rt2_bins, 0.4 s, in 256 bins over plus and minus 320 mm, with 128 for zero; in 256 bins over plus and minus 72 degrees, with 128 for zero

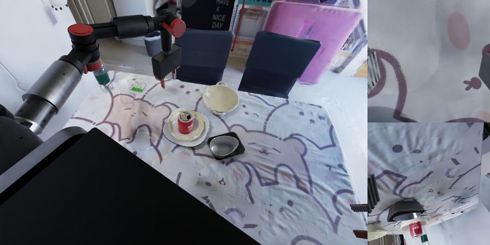R 396 -301 163, -22 57 -79, -96 2 29, 70. L 600 466 90, 1 4 -100, 100 -6 1, 70. Base. Head 34 54. Camera 98 35 665, 48 33 -81, 56 -83 0

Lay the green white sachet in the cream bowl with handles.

0 128 128 128 128 128 128 1 113 189 110 144 127 166 0 128 128 128 128 128
